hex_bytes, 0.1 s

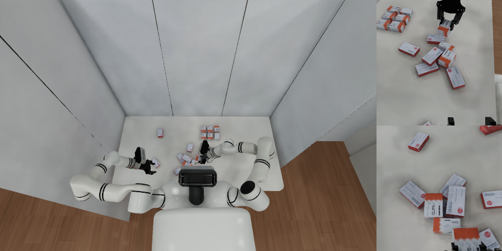R 56 1312 482, -44 89 9, 29 4 96, 32. L -255 1237 398, 53 84 12, 22 0 -98, 50. Camera 1396, -2 87 50, 100 2 0

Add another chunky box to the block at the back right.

8188537FD79D7B98C3A6C80080080080080080026E
